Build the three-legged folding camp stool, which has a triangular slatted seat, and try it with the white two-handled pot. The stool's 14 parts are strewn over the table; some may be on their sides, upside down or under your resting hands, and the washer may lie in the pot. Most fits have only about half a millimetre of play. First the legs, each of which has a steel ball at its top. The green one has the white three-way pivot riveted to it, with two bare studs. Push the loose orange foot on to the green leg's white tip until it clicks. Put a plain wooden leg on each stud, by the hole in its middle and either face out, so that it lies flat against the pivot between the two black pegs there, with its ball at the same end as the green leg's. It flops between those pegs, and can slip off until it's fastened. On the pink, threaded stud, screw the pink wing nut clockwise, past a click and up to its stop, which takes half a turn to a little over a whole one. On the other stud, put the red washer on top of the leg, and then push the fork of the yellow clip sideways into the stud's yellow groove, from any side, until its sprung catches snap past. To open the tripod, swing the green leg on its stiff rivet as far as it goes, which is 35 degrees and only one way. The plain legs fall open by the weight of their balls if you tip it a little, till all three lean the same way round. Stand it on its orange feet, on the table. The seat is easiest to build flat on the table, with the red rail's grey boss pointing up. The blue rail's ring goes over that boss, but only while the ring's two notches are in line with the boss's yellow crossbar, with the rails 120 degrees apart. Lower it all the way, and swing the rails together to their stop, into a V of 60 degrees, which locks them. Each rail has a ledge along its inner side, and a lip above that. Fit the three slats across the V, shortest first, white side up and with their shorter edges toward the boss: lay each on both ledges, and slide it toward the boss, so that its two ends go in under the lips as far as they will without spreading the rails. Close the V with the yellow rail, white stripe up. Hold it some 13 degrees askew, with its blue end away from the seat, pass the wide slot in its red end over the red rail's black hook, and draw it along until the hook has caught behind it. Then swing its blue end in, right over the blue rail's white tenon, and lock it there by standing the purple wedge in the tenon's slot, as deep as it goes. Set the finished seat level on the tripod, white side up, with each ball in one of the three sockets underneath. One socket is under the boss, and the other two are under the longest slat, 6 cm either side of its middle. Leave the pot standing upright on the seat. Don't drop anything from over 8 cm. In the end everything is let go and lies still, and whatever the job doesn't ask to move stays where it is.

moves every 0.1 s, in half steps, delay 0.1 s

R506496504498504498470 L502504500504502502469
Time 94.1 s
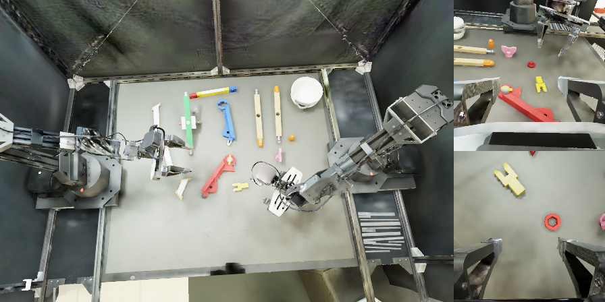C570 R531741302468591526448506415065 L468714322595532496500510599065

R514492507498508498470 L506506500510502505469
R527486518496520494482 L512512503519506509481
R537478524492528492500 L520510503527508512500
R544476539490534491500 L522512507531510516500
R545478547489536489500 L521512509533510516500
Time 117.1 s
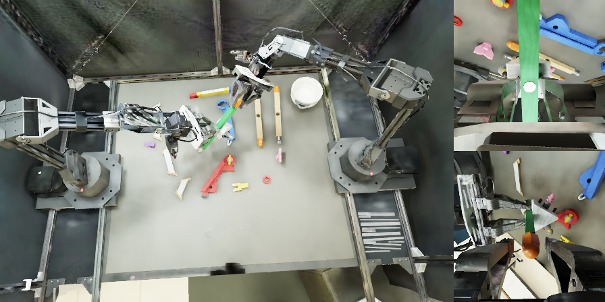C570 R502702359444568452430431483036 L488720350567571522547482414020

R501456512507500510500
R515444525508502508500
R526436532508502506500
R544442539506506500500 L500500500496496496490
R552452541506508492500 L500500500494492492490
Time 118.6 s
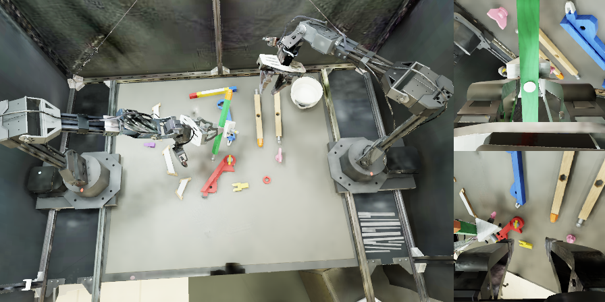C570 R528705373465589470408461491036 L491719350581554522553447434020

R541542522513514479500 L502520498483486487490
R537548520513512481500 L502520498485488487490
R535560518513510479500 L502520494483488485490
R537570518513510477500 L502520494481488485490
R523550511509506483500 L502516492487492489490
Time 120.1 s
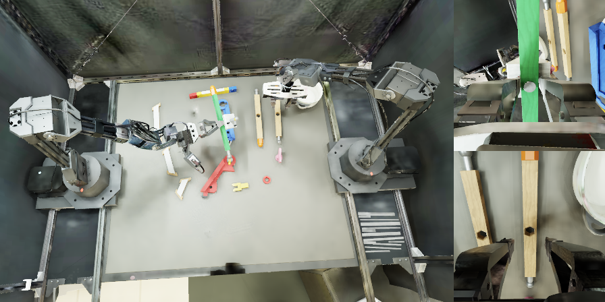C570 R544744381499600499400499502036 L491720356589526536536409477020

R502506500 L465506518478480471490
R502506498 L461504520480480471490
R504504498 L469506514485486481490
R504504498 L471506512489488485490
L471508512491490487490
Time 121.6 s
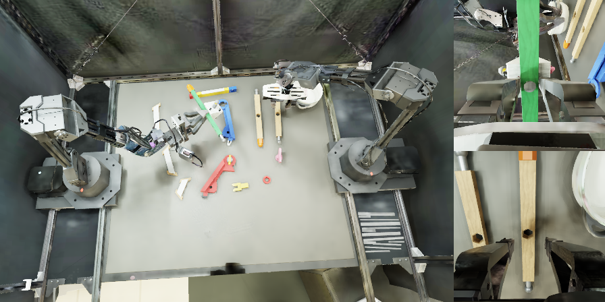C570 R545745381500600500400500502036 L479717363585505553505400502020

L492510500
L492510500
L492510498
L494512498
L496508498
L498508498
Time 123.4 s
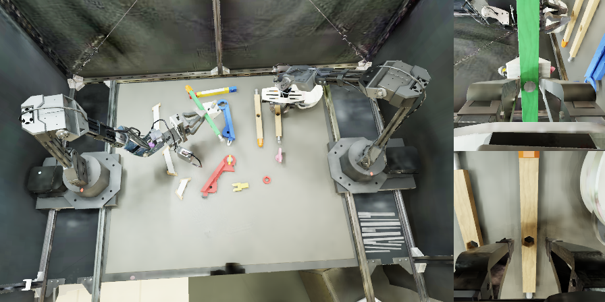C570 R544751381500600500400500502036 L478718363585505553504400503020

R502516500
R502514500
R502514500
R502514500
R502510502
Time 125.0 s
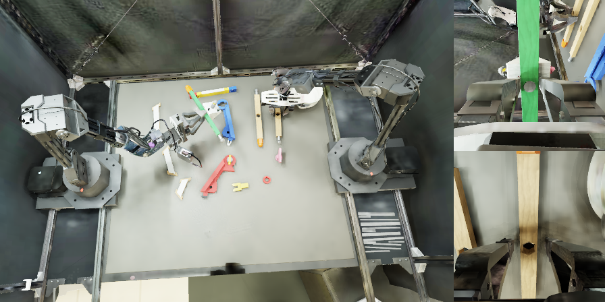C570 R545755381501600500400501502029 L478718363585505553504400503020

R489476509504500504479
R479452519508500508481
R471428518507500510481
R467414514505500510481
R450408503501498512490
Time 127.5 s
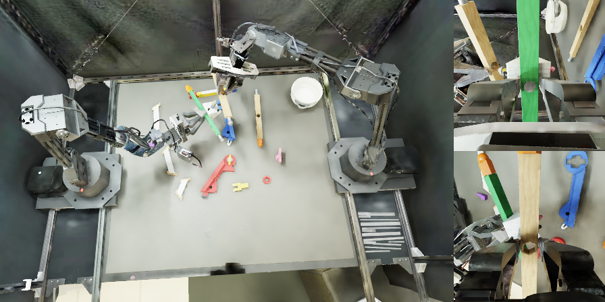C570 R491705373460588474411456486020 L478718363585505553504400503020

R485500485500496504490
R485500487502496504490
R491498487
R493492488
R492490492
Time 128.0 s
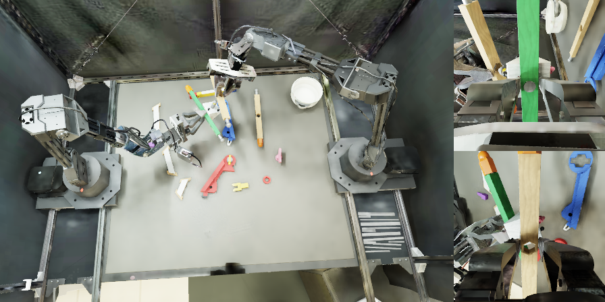C570 R489706372460588474412455485020 L478718363585505553504400503020

R494490492
R494490492
R494490494
R496490496
R498490498
R498492498
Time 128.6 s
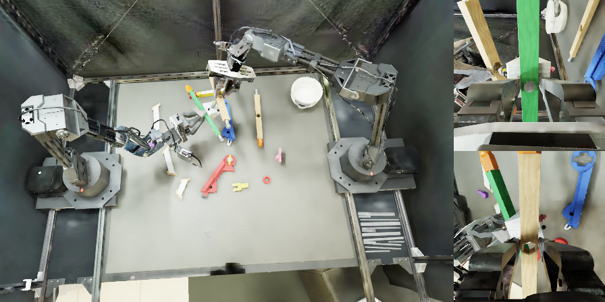C570 R489706371460588474412455484020 L478718363585505553504400503020

R498492500
R498492502
R498492502
R498494502
R500496500
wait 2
R498502498498500502490
R494506496
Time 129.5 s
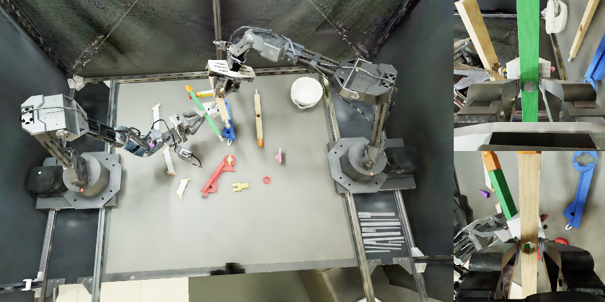C570 R488706371459587473413454484020 L478718363585505553504400503020

R492512494498500504490
R492518494
R496518494
R500516494
R504516496
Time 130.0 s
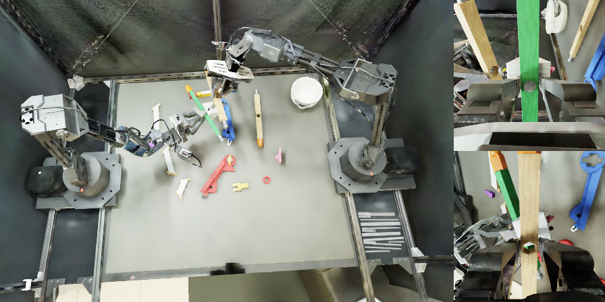C570 R486706370456586473414451484020 L478718363585505553504400503020

R504516496
R504516496
R504516496
R500516496
R498516496
R494518494
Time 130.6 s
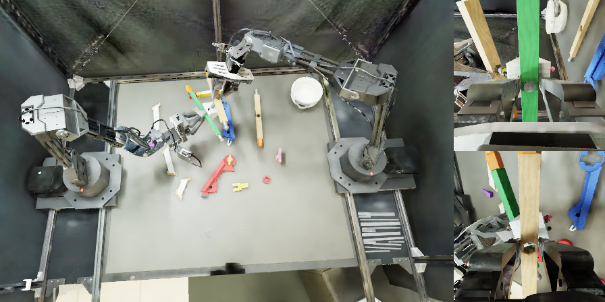C570 R487707370457586473414452484020 L478718363585505553504400503020

R490526491
R489530491
R489532491
R490528491
R491528487 L502498498
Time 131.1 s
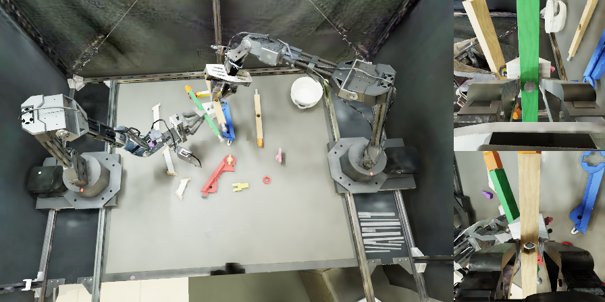C570 R485709370456586474414451485020 L477719364584506553505400504020

R489528485 L504496498
R491526487 L504496498
R493522490 L502496500
R492520492 L502496500
R492522492
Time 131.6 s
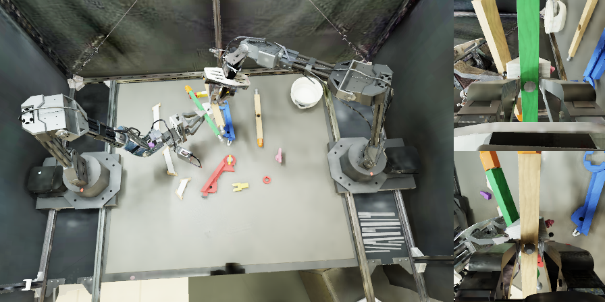C570 R484712368456586473414452484020 L478719363585506553505400503020

R494518492
R496516492
R496512494
R496512494
R496512494
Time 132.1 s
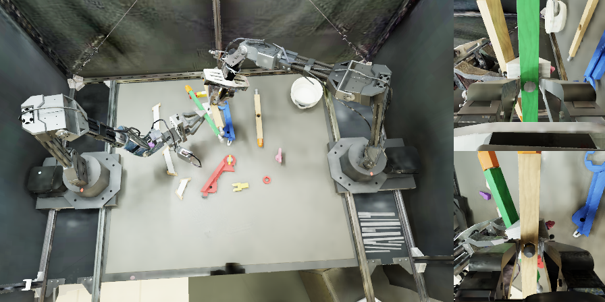C570 R484714368457586473414452485020 L478718364585506553505400503020

R498508496
R500504498
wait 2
R500500498500500500514
R500500498500500500513
R500500500500500500510
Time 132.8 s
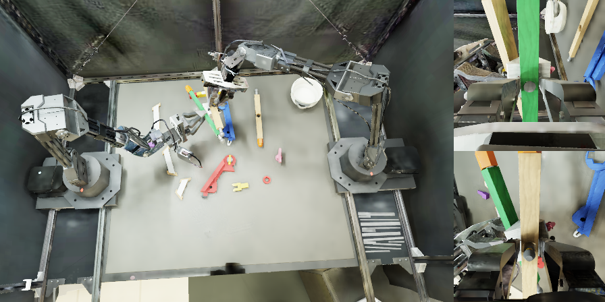C570 R483715367457586473414452484026 L478718363585506553505400503020

hold
R502500506
R502500504
R500476508502500504500
R497450514506500508500
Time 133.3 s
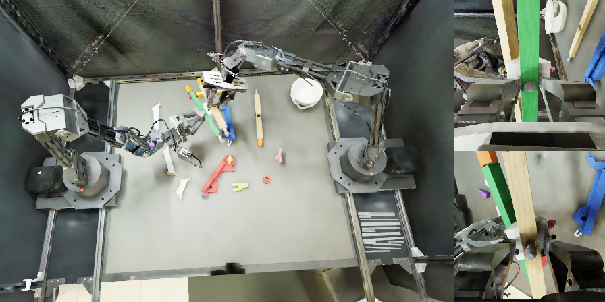C570 R483715367457586472414452484031 L478719363585506553505400503020

R507434518506502508500
R519424523506502508500
R543432517504502500510
R564448510502502492510
R575472490503502486506
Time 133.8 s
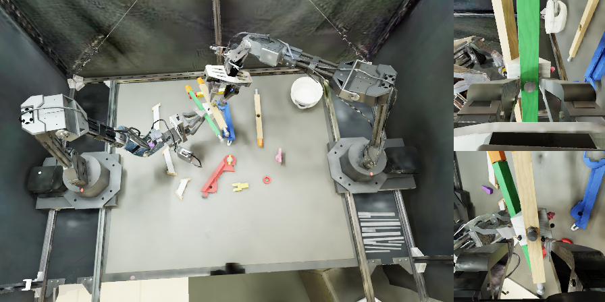C570 R487707368458586473414452482038 L478718363585506553505400503020

R579492479503502482500
R568498476505502484500
R562506466507500484500
R561514452507498484500
R557516447507498486500
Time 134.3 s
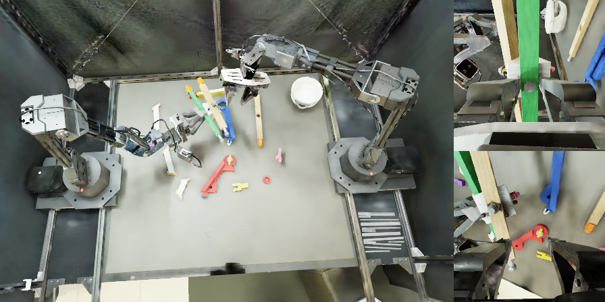C570 R502707363470592475408465481041 L478718363585506553505400503020

R553518447509498487500
R553522447509498487500
R549524447509498489500
R547528445511498489500
R545532445511498489500
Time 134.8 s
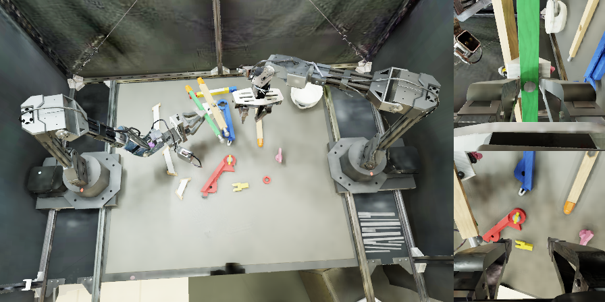C570 R514713350480596479406476477041 L478718363585506553505400503020

R541532446511496489500
R539536444511496489500
R537538444513496489500
R535538444513496491500
R531540444512496493500
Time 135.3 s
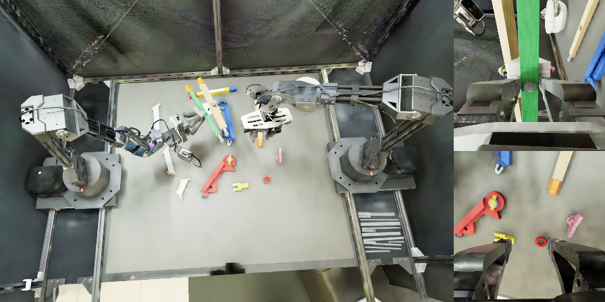C570 R522721337490598486405486473041 L478718363585506553505400503020

R530542442512496493500
R528542442510494493500
R523542445510494493500
R519540457510496493500
R514536465508496492500
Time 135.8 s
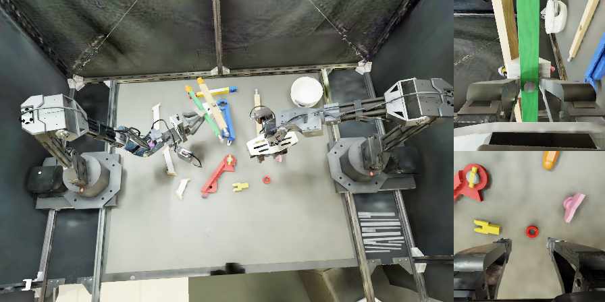C570 R528729324495600494406493468041 L478718363585506553505400503020

R514536473507498490500
R511532481506498492500
R509528485506500492500
R507520490504500494500
R506518492
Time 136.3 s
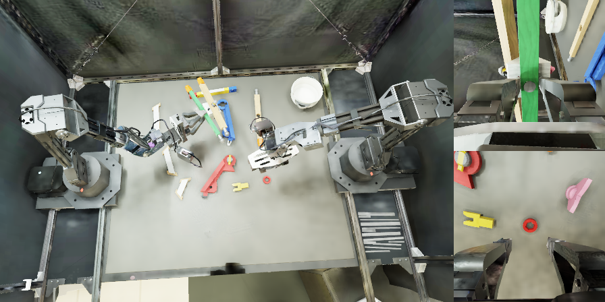C570 R530734318498600497406497465041 L478718363585506553505400503020

R506518494
R506518492504500496500
R506518492504500496500
R506516492504500496500
R506518492504500496500
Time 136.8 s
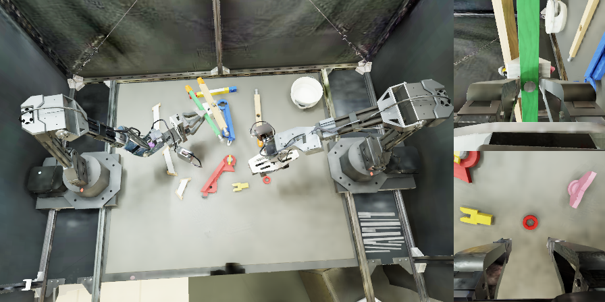C570 R530735316499600498406498465041 L478718363585506553505400503020

R506514496
R504512498
R504510502
R504510502
R504508504
R504508504
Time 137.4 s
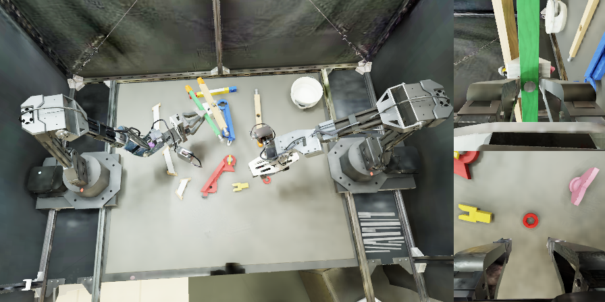C570 R530736315499600499407499464041 L478718363585506553505400503020

R502508502
R502504502
hold
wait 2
R500512500
R500522500
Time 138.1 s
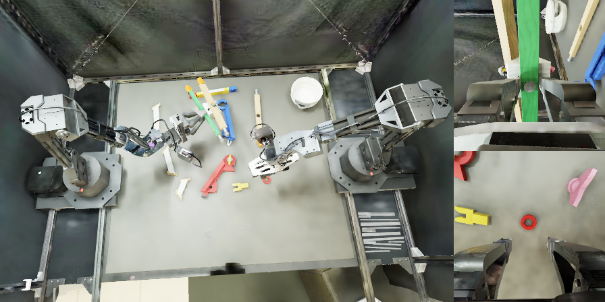C570 R531737315500600500406500465041 L478718363585506553505400503020

R500538500
R498548500
R498552500
R498548500
R500534500
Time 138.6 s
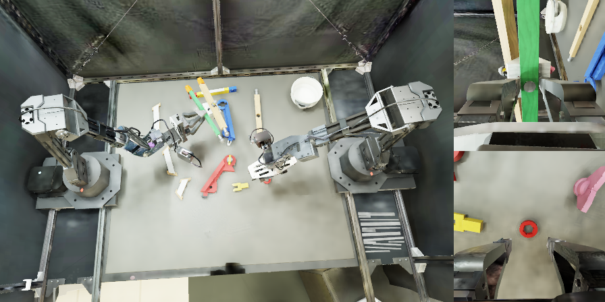C570 R531746315500600500406501465041 L478718363585506553505400503020

R500528502
R500524502
R500524502
R500520502
R498516502
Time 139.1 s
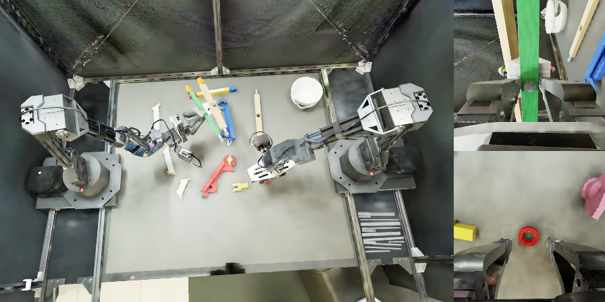C570 R531752315500600500407500464041 L478718363585506553505400503020

R500514502
R500514502
R500514502
R500514502
R500508502
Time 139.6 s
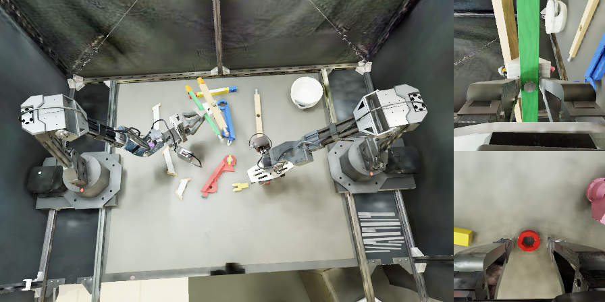C570 R531755315500600500407500464041 L478718363585506553505400503020

R500504502
hold
hold
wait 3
R500500502500500498460
R500500502500500498460
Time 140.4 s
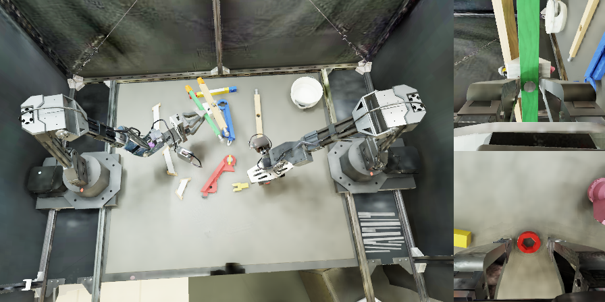C570 R531756315500600500407501464034 L478718363585506553505400503020

R498500502500500500473
R498500502500500500474
R500500502500500500474
hold
R486476499500502506490
R472452498499502512490
R474428500499500512490
R482410499497500510490
R490404505498500506490
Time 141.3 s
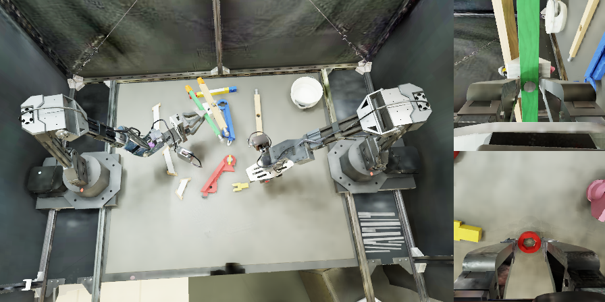C570 R529750315498600500406499465027 L478718363585506553505400503020

R491402510498502506490
R488406531496504508490
R485408553491506510490
R477412577489510511490
R471414586487512513490
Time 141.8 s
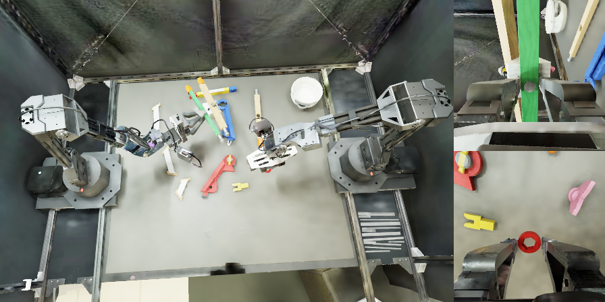C570 R528733321497600497406496466027 L478718363585506553505400503020

R469426582487510511490
R467438576487510509490
R471454556492506508490
R466452558489506509490
R456440567489508515490
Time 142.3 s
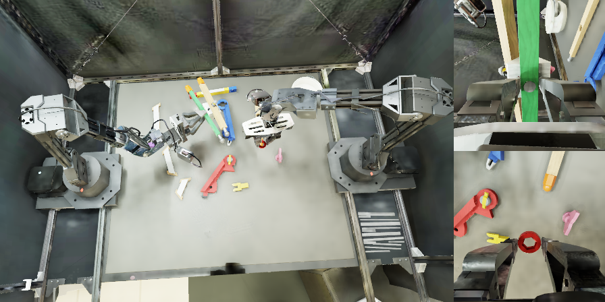C570 R523722337492599488404489473027 L478718363585506553505400503020

R449432579487510517490
R443430585487510519490
R443438575489506519490
R446444567491504519490
R453452553493504518490
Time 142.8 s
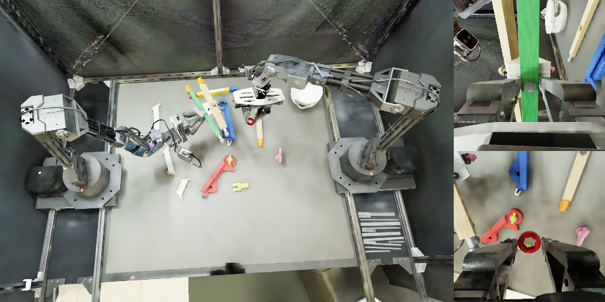C570 R513711353481596480405477481027 L478718363585506553505400503020

R451454553495504518490
R445454555495502520490
R451458549497502518490
R445458545497502522490
R442460539497502522490
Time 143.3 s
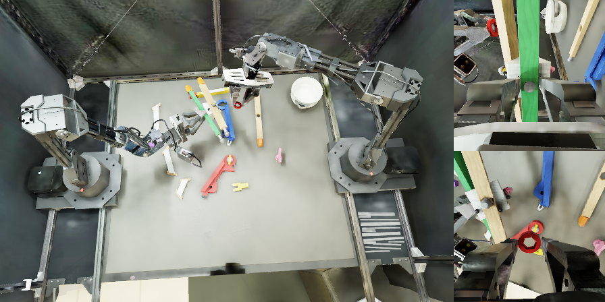C570 R503705364471592475407467485027 L478718363585506553505400503020

R446462537499502522490
R460468526499502516490
R467482516499500514490
R469492508499500512490
R472494506499500510490
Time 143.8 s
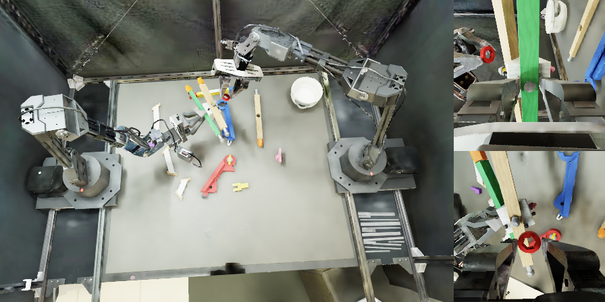C570 R494703369463589473410459487027 L478718363585506553505400503020

R476492507501500510490
R480488505501500510490
R484484505502500508490
R486486503502500508490
R486486501502498508490
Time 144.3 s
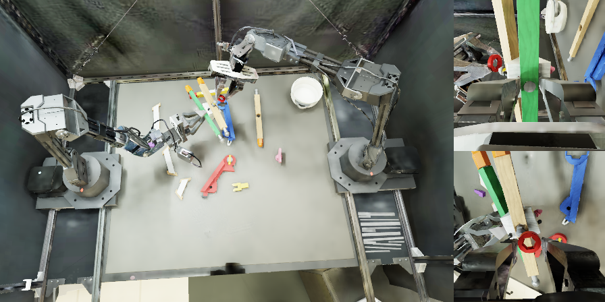C570 R490706370461588472411457488027 L478718363585506553505400503020

R486488499504498508490
R488490499502500506490
R488486497502500506490
R492484496502498506490
R492480496502498506490
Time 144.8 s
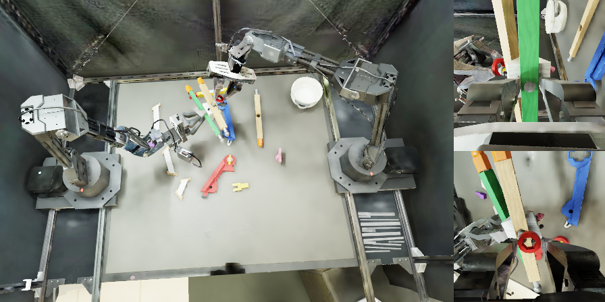C570 R489708370460588473411456489027 L478718363585506553505400503020

R494480496502498506490
R494480496502498506490
R494478496502498506490
R494482496504498506490
R496482496
R498484496
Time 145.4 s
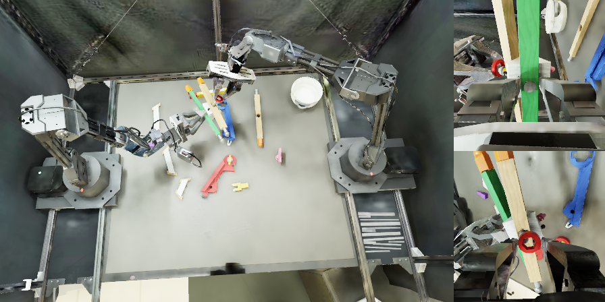C570 R489707370459587472411455488027 L478718363585506553505400503020

R500486498
R500490498
R500494500
hold
hold
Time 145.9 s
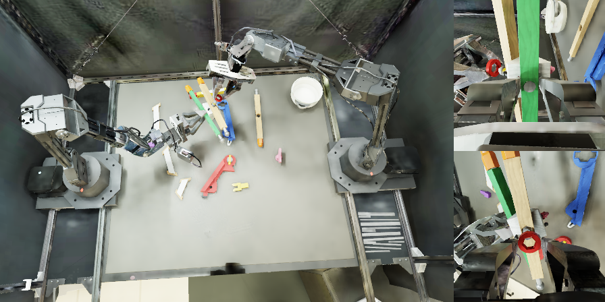C570 R488706370458587473412454487027 L478718363585506553505400503020

hold
R494492502496498502490
R490486503492498504490
R492506498486496499490
R498536498480496493490
R502540502485498491490
R502532508490500493490
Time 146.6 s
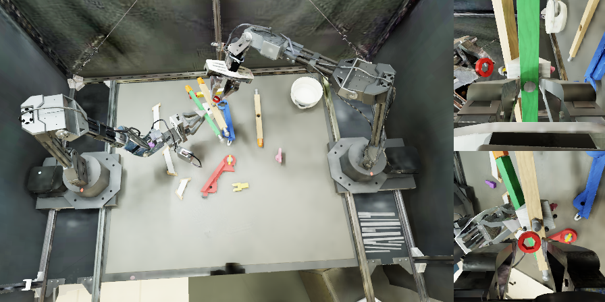C570 R487704367458584466413452487027 L478718363585506553505400503020

R499526510494502496490
R499524510
R499522510
R499520510
R501520510
R501520510
R501520510
